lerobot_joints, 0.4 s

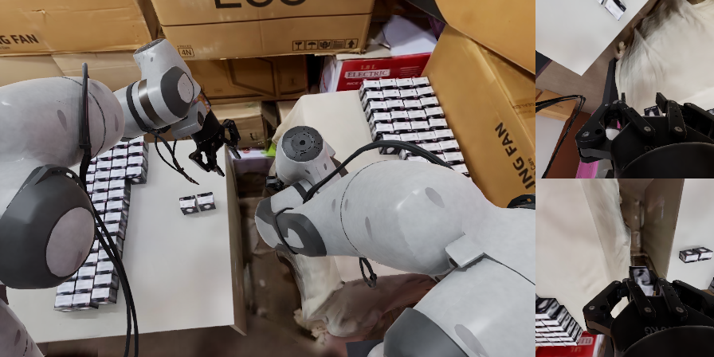R joints -96 -10 124 -150 5 163 29, 438 -116 290, 18 -3 -98, 8 100 -2, 32. L joints -11 27 -7 -108 -27 119 134, 513 41 311, -35 -37 -86, 73 -69 0, 59. Camera 71 -22 1136, 43 -4 -90, -8 -100 0
{"right_j1.pos": -96.3, "right_j2.pos": -9.6, "right_j3.pos": 123.7, "right_j4.pos": -149.6, "right_j5.pos": 5.2, "right_j6.pos": 162.9, "right_j7.pos": 29.3, "right_grip.pos": 36, "left_j1.pos": -10.5, "left_j2.pos": 27.3, "left_j3.pos": -7.3, "left_j4.pos": -108.2, "left_j5.pos": -26.8, "left_j6.pos": 118.5, "left_j7.pos": 133.8, "left_grip.pos": 68}

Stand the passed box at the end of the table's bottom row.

{"right_j1.pos": -103.1, "right_j2.pos": -8.9, "right_j3.pos": 137.2, "right_j4.pos": -148.5, "right_j5.pos": 13.7, "right_j6.pos": 164.1, "right_j7.pos": -1.5, "right_grip.pos": 0, "left_j1.pos": -15.0, "left_j2.pos": 28.0, "left_j3.pos": -10.3, "left_j4.pos": -103.6, "left_j5.pos": -20.9, "left_j6.pos": 111.8, "left_j7.pos": 136.7, "left_grip.pos": 69}
